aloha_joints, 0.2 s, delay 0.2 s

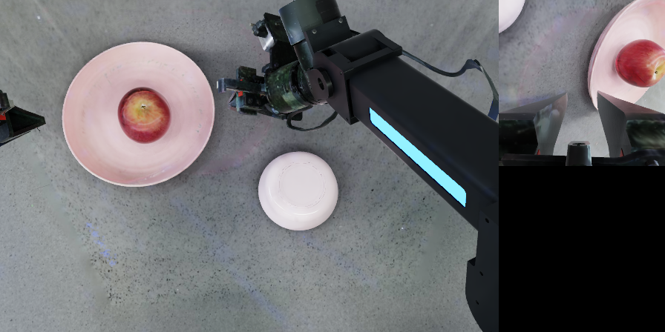R joints 18 138 100 -30 -27 26, 471 -2 74, 15 56 -82, 1 83 56, 33. L joints 17 136 99 -48 39 8, 465 292 88, 24 -57 -78, -7 80 -60, 38. Camera 240 12 719, 22 -2 -98, -10 -100 0
[0.305, 2.380, 1.730, -0.830, 0.681, 0.144, 0.44, 0.320, 2.404, 1.749, -0.523, -0.476, 0.463, 0.39]

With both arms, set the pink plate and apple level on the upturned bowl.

[0.289, 2.443, 1.797, -0.856, 0.655, 0.168, 0.43, 0.349, 2.457, 1.808, -0.501, -0.443, 0.494, 0.40]
